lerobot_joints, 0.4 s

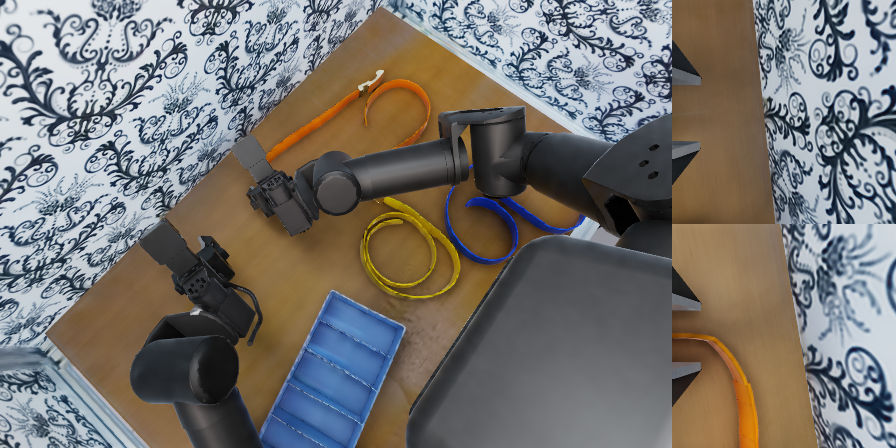R joints -35 -24 60 -86 -85 17 -67, 509 -97 35, 60 -13 -79, -21 -98 1, 40. L joints -11 16 -20 -118 54 66 48, 476 99 133, 70 -9 -71, -13 -99 0, 44. Camera 176 51 840, 19 -22 -96, -76 -65 0
{"right_j1.pos": -34.9, "right_j2.pos": -24.1, "right_j3.pos": 60.4, "right_j4.pos": -85.6, "right_j5.pos": -85.3, "right_j6.pos": 17.2, "right_j7.pos": -67.0, "right_grip.pos": 37, "left_j1.pos": -10.9, "left_j2.pos": 15.9, "left_j3.pos": -20.2, "left_j4.pos": -117.6, "left_j5.pos": 54.2, "left_j6.pos": 66.0, "left_j7.pos": 48.0, "left_grip.pos": 41}

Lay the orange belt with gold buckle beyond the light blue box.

{"right_j1.pos": -33.1, "right_j2.pos": -34.3, "right_j3.pos": 55.6, "right_j4.pos": -100.7, "right_j5.pos": -91.6, "right_j6.pos": 19.2, "right_j7.pos": -74.0, "right_grip.pos": 42, "left_j1.pos": -11.7, "left_j2.pos": 17.8, "left_j3.pos": -21.7, "left_j4.pos": -117.1, "left_j5.pos": 56.8, "left_j6.pos": 64.0, "left_j7.pos": 49.6, "left_grip.pos": 41}
